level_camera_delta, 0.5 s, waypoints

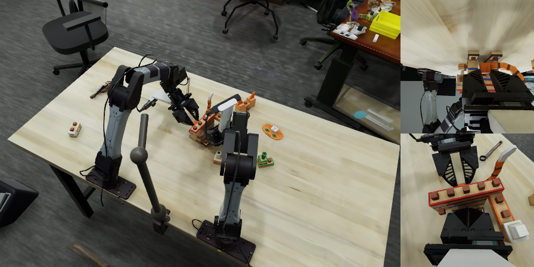R 43 997 828, -52 54 66, 79 1 61, 0. L -27 1002 883, 54 74 -41, 62 -1 79, 25. Camera 1064, 0 78 63, 100 0 0

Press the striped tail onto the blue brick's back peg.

R500500500500500500500 L514487496499501494475
